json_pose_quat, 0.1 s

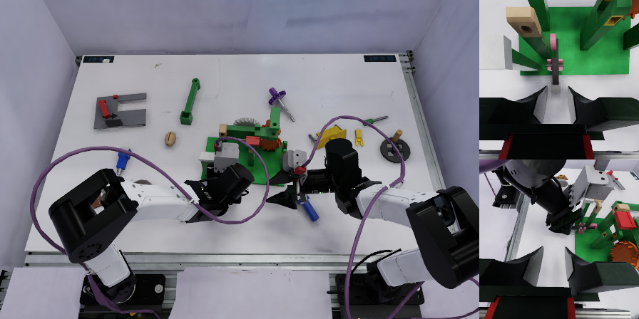R 218 -51 116, 4 97 -23, 100 -4 2, 43. L 270 59 34, 73 -9 -67, -11 -99 1, 40. Camera -155 3 955, 48 2 -88, 0 -100 -2
{"right": {"position": [0.218, -0.051, 0.116], "rotation": [0.425, -0.562, -0.547, -0.452], "gripper": 0.043}, "left": {"position": [0.270, 0.059, 0.034], "rotation": [0.028, 0.914, -0.048, 0.403], "gripper": 0.040}}

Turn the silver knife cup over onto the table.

{"right": {"gripper": 0.042}, "left": {"position": [0.263, 0.061, 0.057], "rotation": [0.026, 0.911, -0.045, 0.409]}}
